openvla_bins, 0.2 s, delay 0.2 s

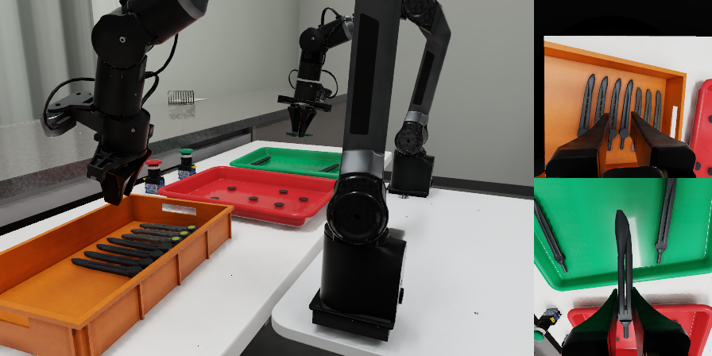R 82 -121 1094, -17 96 22, 83 26 -50, 12. L -214 17 612, -27 81 52, 20 -48 86, 25. Camera 293, 0 -96 -27

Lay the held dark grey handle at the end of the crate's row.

122 122 113 117 117 139 10 139 118 140 140 129 113 83
